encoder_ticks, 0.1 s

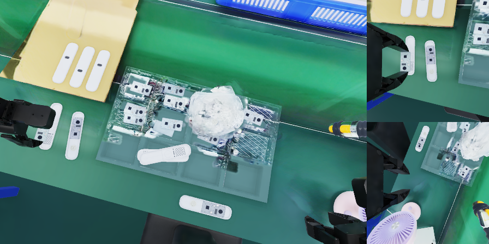R joints 68 -93 -63 -152 -153 45 -71, 215 -222 134, 16 7 -98, 37 -93 0, 49. L joints 64 68 53 -110 -13 9 -78, 260 552 39, -1 0 -100, -99 -13 1, 64. Camera 210 111 692, 27 6 -96, 25 -97 1
2823,991,1329,322,311,2564,1244,49,2773,2816,2656,793,1903,2147,1165,64

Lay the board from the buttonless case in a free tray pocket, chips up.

2823,991,1329,322,311,2564,1244,49,2772,2812,2671,786,1903,2146,1156,51
